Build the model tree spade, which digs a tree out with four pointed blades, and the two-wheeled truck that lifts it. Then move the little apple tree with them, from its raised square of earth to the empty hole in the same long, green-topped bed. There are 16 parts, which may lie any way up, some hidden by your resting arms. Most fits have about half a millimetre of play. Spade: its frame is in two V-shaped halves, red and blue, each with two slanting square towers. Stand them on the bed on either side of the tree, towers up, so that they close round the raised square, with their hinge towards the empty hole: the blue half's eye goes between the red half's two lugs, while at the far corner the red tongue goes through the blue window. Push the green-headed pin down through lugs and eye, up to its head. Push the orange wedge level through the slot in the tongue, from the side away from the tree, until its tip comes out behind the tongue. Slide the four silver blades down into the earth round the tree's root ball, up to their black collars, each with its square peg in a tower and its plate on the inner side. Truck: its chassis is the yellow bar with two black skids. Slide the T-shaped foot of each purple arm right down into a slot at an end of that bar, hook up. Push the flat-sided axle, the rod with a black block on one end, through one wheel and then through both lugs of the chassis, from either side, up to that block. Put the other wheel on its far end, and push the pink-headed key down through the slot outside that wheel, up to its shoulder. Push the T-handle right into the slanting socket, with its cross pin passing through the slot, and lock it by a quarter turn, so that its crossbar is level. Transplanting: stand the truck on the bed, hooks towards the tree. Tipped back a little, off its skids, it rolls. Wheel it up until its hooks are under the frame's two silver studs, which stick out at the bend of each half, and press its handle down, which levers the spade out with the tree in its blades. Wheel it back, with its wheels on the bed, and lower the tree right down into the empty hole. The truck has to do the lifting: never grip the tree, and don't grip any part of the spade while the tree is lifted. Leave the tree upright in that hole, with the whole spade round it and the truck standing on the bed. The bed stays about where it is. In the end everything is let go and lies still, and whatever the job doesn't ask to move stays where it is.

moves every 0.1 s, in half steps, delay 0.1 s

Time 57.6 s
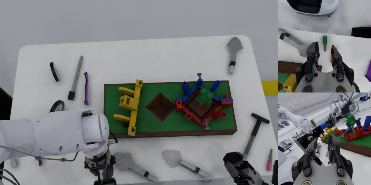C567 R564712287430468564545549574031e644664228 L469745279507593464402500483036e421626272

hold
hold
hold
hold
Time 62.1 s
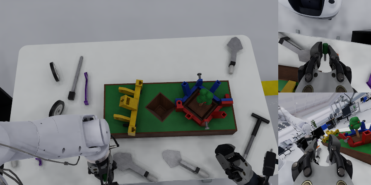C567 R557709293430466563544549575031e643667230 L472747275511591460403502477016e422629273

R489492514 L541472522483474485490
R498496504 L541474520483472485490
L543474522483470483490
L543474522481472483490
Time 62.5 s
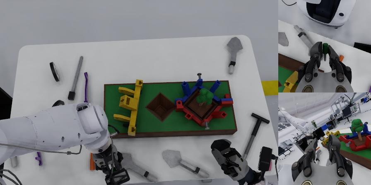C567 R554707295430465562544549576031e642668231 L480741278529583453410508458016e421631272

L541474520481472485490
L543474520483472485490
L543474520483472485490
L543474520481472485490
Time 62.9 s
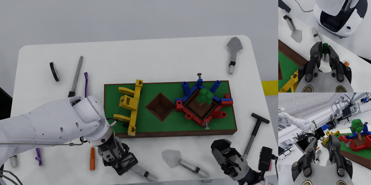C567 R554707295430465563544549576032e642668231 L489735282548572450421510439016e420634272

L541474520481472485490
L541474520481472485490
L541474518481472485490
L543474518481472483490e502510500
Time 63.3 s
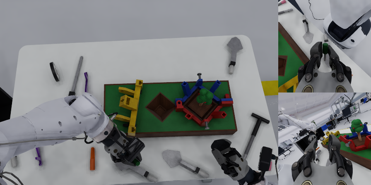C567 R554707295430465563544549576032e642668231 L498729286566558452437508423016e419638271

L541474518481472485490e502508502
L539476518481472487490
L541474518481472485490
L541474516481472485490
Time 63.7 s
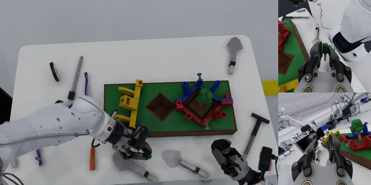C567 R554707295430465563544549576032e642668231 L507724290581543461455503411016e419641271

L543474514481474485490
Re500502490 L543474516481474483490
Re500502490 L543472516481472483490
L541474514481472485490
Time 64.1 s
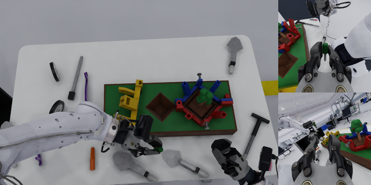C567 R555707296430465563544548576032e642668231 L516718294592528473474493404016e418645270

L541472514481474485490
L541472514481474483490
L543472516481474483490
L543474514481474485490
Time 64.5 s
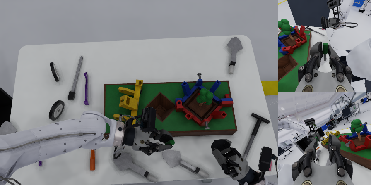C567 R555707295430465563544549576032e642668230 L525712298599514490493481402016e417648269

L543472514481474485490
L544472510481474483490
L543472512481474483490
L546472510481474485490
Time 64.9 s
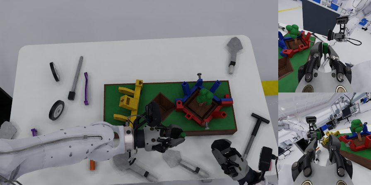C567 R555707295430465563544549576032e642668230 L533707302599503510511468406016e418652268

L545472512481474485490
L544472508481476483490
L528482503488486489490
L522484503490490492490
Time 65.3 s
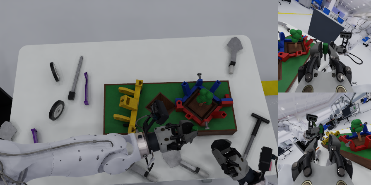C567 R555707295430465563544549576032e642668230 L541702305596496528523454414016e420657268

L522484511490486492490e506526494
L524484503490488492490e508528494
L520488503490490492490
L514492503494494496490
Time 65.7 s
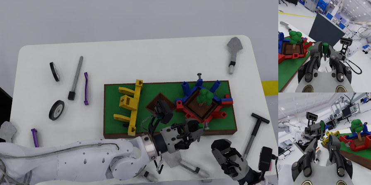C567 R554707295430465563544549576032e642668230 L545699307593493537528447420016e422661268

L510492502496494496490
L512492505496492496490
L514490501494494496490
L514490501494494494490
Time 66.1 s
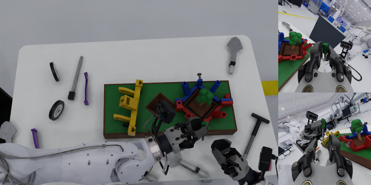C567 R554707295430465563544549576032e642668230 L547698308590492542531444423016e423663268

L510492502496494496490
L506496500
L502496500
hold
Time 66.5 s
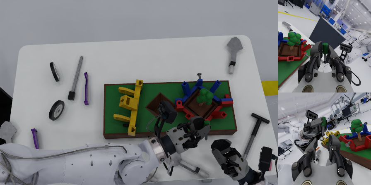C567 R554707295430465563544549576032e642668230 L548697308589491545532441425016e424664268

hold
R496498504
R492496508
R492496510
R492494510498500500500
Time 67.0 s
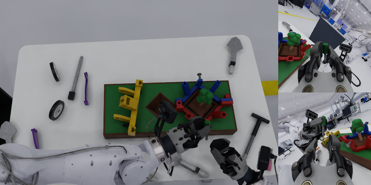C567 R553707296430466563544549576032e642669230 L549697308589491545532441426016e424664268

R490494510
R494494510
R494494510
R491494512
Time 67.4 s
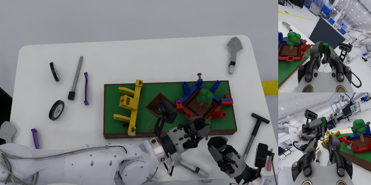C567 R552707298430467563544549575032e642669231 L549697308589491545532441426016e424664268

R492494510
R492494510
R492494510
R494492510
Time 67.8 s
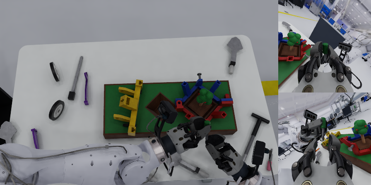C567 R550706299430467563544549575032e641670231 L549697308589491545532441426016e424664268

R494494510
R491494512
R492494510
R492492510
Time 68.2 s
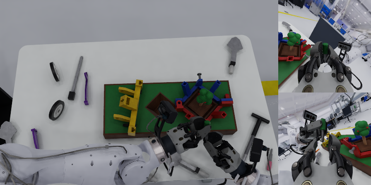C567 R548705301430467563544549575032e641670232 L549697308589491545532441426016e424664268

R491492512
R492494510
R496496506
hold
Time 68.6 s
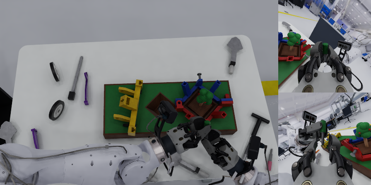C567 R546704302430466563544549575032e640671233 L549697308589491545532441426016e424664268

hold
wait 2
R502500500500500500468
R502500500500500500468
R500500500500500500481
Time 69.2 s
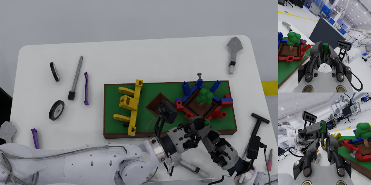C567 R546704302430466563544549575013e640671233 L549697308589491545532441426016e424664268

R500500500500500500493
R502500500500500500493
R500500500500500500493
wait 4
L500500500500500500515
L500500500500500500515
L500500500500500500512
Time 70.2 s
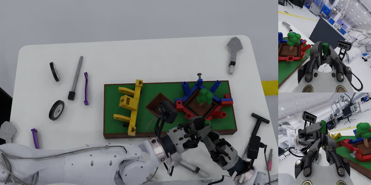C567 R546704302430466563544549575008e640671233 L549697308589491545532441426022e424664268

hold
hold
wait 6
L488502495500500500508
L477504489500500500508
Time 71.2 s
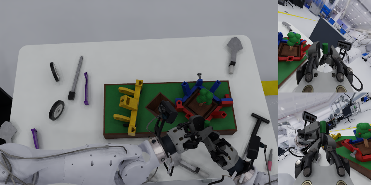C567 R546704303430466563544549575008e640671233 L548697308589491545532441425031e424664268

L463500484498500500500
L457492480494500500500
R498494506508498496493 L464468490484496497500
R495490512514494493493 L474450501472494495500
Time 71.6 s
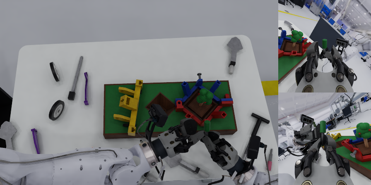C567 R546704302429466562543548576008e640671233 L541696305588492546532438428037e418662264

R493482524525492489493 L482436507470494493500e463482476
R489478527531490485493 L484438509468492492500e467486476
R486476531533488484493 L486442509466492490500
R486476533533488484493 L486446509466492492500
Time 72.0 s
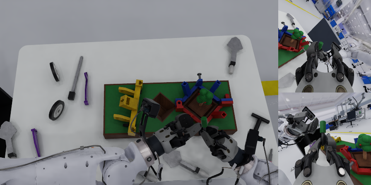C567 R544700306422463551541530586008e639671237 L537685306585500552532421447037e410658260

R488474533533488486493 L483452511466492492500
R488474531533488486493 L486452509468494492500
R488474533535488484493 L485458511468492492500
R488474533535488484493 L485458511468492492500
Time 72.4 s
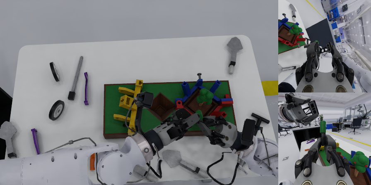C567 R541696312414462534535504594008e636672243 L534676308582510556530409472037e407654258

R488472533533488486493 L485464511466492492500
R488474531533488486493 L483466513466492492500e490498490
R488474533535488486493 L485470511468492492500e492502490
R488474533533488486493 L483472513466492492500
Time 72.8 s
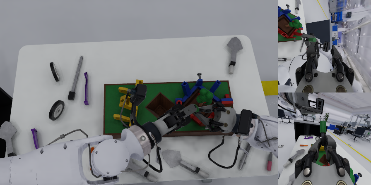C567 R538691317407467516524478594008e633671250 L531670310580521557526403499037e405652256

R486472533533488486493 L483478513466492492500
R486474533535488484493 L483478515468492492500
R488474533533488484493 L483486515468490494500
R488474531533488486493e474492539 L481486519468490494500
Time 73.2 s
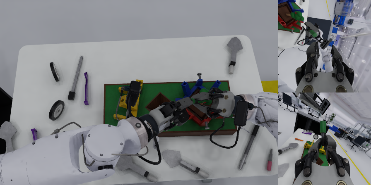C567 R536687323403476500512453588008e629669258 L529667311578531554520405526037e404650256

R489478527529490487493e477494531 L481490517466492492500
R491480524522494491493 L481494519466490492500
R495488514510496496493 L481500519466490494500e502508500
R500496506 L481502517466490494500e504510502
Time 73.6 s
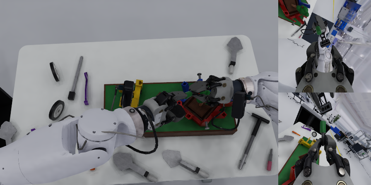C567 R534683328402485490502438578008e625668264 L525665314577541549514415551037e404649256

L483506515466490492500
L485512515466492492500
L489520516470492495500
L495524516478494497500
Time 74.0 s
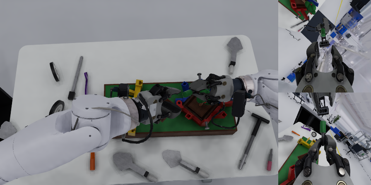C567 R534683328402485490502437578008e624667265 L523667316576549542506430571037e404650257

L499522512484496497500
L498516508490496498500
L502512506
L506512506
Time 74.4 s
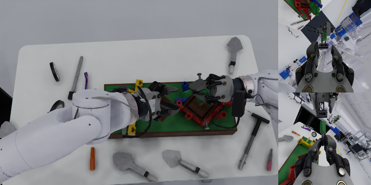C567 R534683328402485490501437578008e624668265 L522670318576551539503437577037e405651258

L508512506
L508512508496500500500
L510512508
L506508504
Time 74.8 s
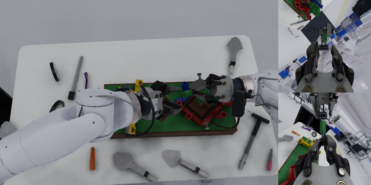C567 R534683328402485490501437578008e624668265 L524672319576552539502438578037e407652259

L502506502
L498504502
hold
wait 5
L504502504500496500500
